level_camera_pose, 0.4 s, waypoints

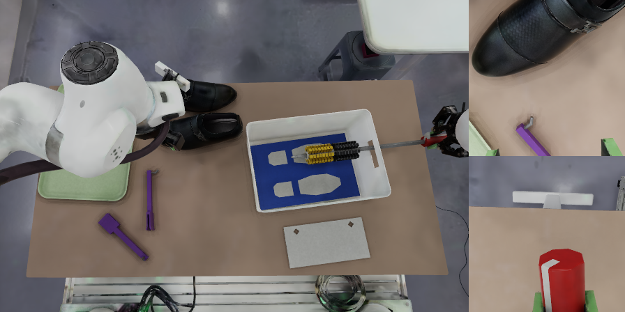R 546 745 223, -4 100 0, 12 0 -99, 29. L -175 656 199, 0 100 0, 89 0 -45, 69. Camera 847, 0 97 23, 100 0 0
R637686306496600500512500401029 L456664300500600500589500455069

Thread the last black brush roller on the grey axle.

R637686306496600500512500401000 L443664301500600501595500468070
